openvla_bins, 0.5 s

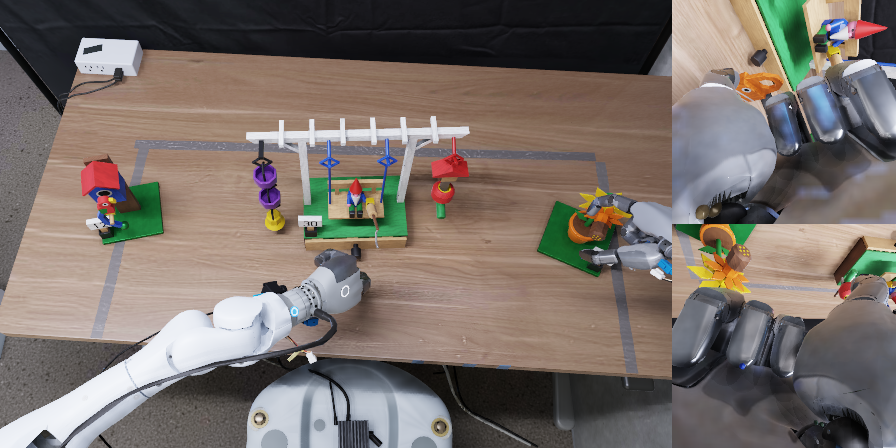R 410 19 940, -51 24 83, -35 82 -45, 66, tips -54 -127 238, -52 -205 238, -20 -146 137, 1 -146 132, 19 -154 122. L 6 101 1089, -10 -19 98, 91 -41 2, 30, tips -35 150 232, -35 192 234, -8 146 136, 12 148 130, 31 153 121. Camera 1133, 0 -43 -90

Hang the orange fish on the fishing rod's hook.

128 128 128 128 128 128 183 128 128 128 128 128 128 128 128 128 128 128 128 128 128 128 153 117 122 165 114 161 0 128 128 128 128 128 128 128 128 128 128 128 128 128 128 128
